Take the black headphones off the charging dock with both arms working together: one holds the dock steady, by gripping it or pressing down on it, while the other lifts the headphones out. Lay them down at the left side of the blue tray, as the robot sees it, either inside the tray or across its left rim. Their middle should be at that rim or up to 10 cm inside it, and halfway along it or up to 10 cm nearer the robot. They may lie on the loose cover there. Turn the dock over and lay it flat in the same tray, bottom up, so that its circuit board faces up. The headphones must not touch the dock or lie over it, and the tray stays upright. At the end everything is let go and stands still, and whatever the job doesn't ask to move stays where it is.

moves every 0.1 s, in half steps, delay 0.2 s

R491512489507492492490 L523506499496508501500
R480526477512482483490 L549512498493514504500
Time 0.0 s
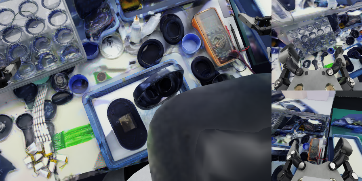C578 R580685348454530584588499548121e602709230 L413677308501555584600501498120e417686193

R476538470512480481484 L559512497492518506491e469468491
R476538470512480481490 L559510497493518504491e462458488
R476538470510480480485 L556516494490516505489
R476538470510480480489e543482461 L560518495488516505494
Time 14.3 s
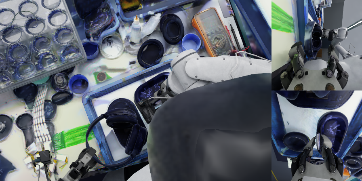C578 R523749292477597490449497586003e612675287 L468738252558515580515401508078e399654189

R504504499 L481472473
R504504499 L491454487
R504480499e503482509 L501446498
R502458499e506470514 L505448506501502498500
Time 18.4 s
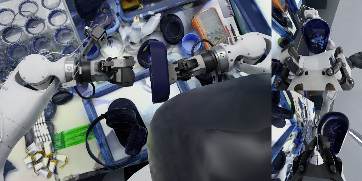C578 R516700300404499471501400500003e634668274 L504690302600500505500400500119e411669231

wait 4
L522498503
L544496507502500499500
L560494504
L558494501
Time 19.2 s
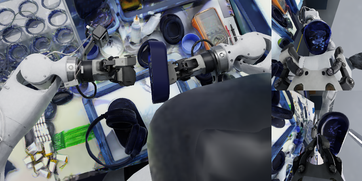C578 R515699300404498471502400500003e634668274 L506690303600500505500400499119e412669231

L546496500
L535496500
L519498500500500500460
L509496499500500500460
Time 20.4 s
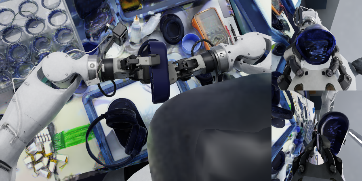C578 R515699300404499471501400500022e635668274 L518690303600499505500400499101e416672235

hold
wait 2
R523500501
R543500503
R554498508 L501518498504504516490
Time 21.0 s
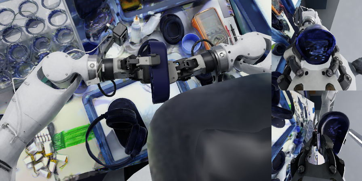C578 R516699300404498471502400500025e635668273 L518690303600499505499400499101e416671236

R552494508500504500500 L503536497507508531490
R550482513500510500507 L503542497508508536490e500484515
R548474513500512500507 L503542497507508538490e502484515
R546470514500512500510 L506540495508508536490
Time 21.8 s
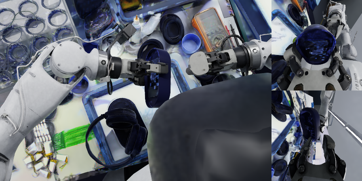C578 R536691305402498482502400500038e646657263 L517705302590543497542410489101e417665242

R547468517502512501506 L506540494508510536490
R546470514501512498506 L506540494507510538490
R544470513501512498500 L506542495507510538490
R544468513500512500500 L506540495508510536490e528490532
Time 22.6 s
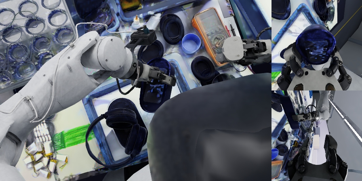C578 R552680310400498497502400499049e653644252 L517722301555583494579445474101e426658255

L503544497507510538490
L503544497507510538490
L501542498507508538490
L501542498506508535490
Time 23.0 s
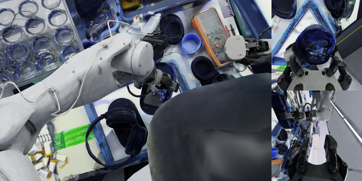C578 R552679310400498497502400499049e653644252 L517731300531595496589470467101e435654262

L501546498507508533490
L500550500504508526490
L500552500504506520490
L498534501503502511490
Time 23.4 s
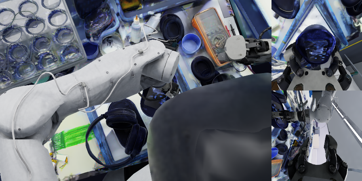C578 R552679310400498497502400499049e653644251 L517738300511599498592489461101e445652267

L499532498500500506490
L498534501500500506490
L498536499500502506490
L501526498
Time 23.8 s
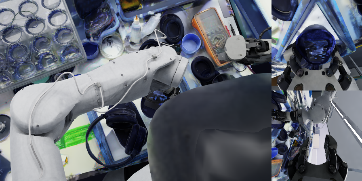C578 R552679310400498497502400499049e653644251 L517745300503600500592497460101e452654268

L500522500
L500520500
L500518500
L500516500
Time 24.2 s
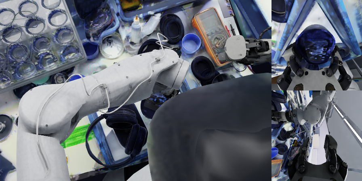C578 R552679310400498497502400499049e653644251 L517750300501600500591499459101e454656268

L500516500
L498516499
L499514498
L501510498
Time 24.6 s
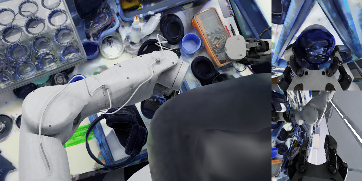C578 R552679310400498497502400499049e653644251 L517752300501600500591499459101e455657268

L500506500
hold
hold
hold
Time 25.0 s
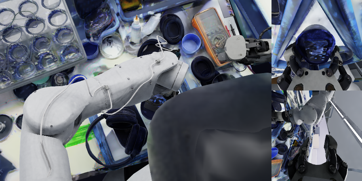C578 R552679310400498497502400499049e653644251 L517753300501600500591499459101e455658268

L500502500502500501514
L500502500502500501509
L501502498500500500508
hold
hold
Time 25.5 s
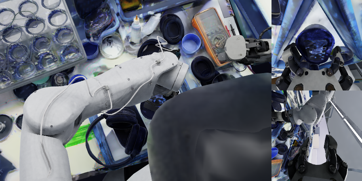C578 R552679310400498497502400499049e653644251 L517754300501600501591500459109e455658268

hold
L500464500
L500428500
L489404501
L478402497
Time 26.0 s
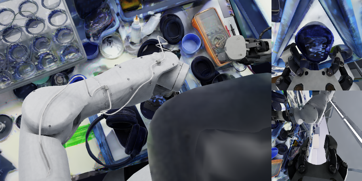C578 R552679310400498497502400499049e653644251 L517750299500600500591500459109e454656268

L464400493502500501509
L461400490502500501509
L457400489502502499508
L456400487
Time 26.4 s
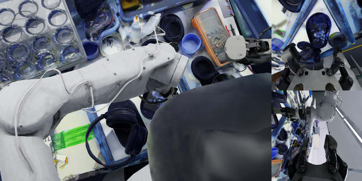C578 R552679310400498497502400499049e653644251 L512731297500600500591500459114e446645269

L473438494
L491476501e492476498
Le502488501
L499496502
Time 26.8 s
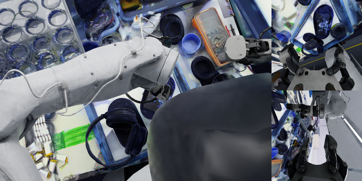C578 R552679310400498497502400499049e653644251 L505717295501600500591499459119e437635266

hold
hold
hold
hold
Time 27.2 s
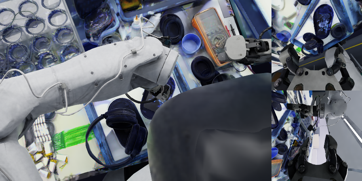C578 R552679310400498497502400499049e653644251 L505716295501600500591500459119e437634266

hold
hold
hold
hold
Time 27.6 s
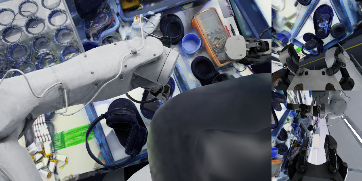C578 R552679310400498497502400499049e653644251 L505716295501600501591500459119e437634266

hold
hold
hold
hold
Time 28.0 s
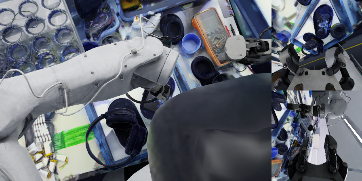C578 R552679310400498497502400499049e653644251 L505716295501600501591500459119e437634266

hold
hold
hold
hold
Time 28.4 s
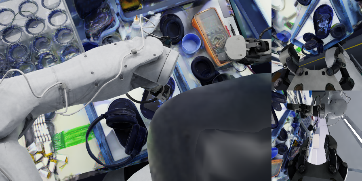C578 R552679310400498497502400499049e653644251 L505716295501600501591500459119e437634266

done
